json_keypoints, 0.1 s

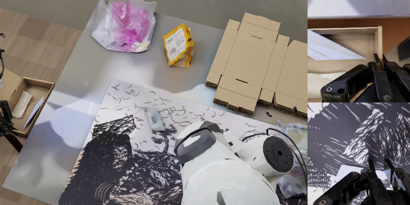R 331 -139 22, -1 25 -97, -100 -4 0, 22. L 312 447 -31, 0 -55 -84, -100 0 0, 5. Camera 75 -74 960, 42 14 -90, 32 -95 0
{"right": {"points": [332.6, -168.4, 138.0, 352.6, -138.0, 21.7, 310.2, -139.7, 21.7]}, "left": {"points": [312.0, 513.3, 69.2, 299.5, 447.5, -31.1, 324.6, 447.5, -31.1]}}

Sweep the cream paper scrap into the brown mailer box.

{"right": {"points": [341.2, -160.0, 156.8, 361.1, -129.1, 40.6, 318.9, -130.8, 40.7]}, "left": {"points": [311.9, 513.4, 69.3, 301.9, 447.7, -31.1, 321.9, 447.6, -31.1]}}
